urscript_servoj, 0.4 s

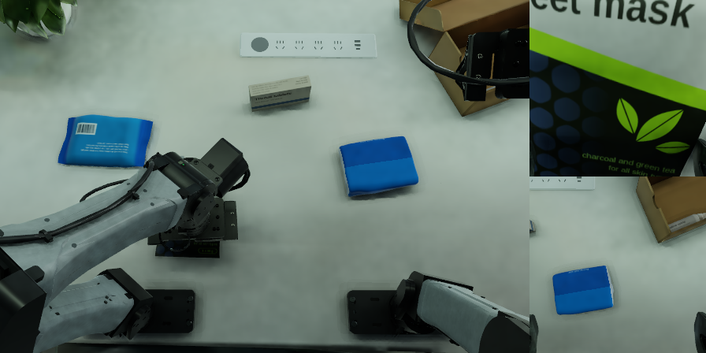R joints -14 76 98 -85 -6 -12, 267 -276 314, 46 -1 -89, 0 -100 1, 98. L joints -39 79 35 -51 -5 -44, 139 137 19, -1 12 -99, 8 -99 -12, 98. Camera 2 2 717, 32 1 -95, 0 -100 -1
servoj([-0.2366, 1.3307, 1.7090, -1.4808, -0.0981, -0.2092]) # right
rq_move(0) # right
servoj([-0.6776, 1.3778, 0.6129, -0.8935, -0.0844, -0.7614]) # left
rq_move(0) # left

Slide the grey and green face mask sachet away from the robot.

servoj([-0.6718, 1.3621, 0.5882, -0.8996, -0.0911, -0.7493]) # left
